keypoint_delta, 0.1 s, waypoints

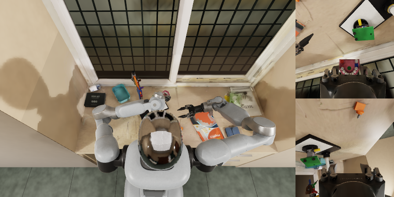R 214 1153 540, -91 40 -5, -4 -22 -97, 63. L 109 1047 643, 27 73 62, -91 -3 42, 55. Camera 1309, -2 86 50, 100 2 0

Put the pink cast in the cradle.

R500500500501501504500499495 L495492536533539430461527472
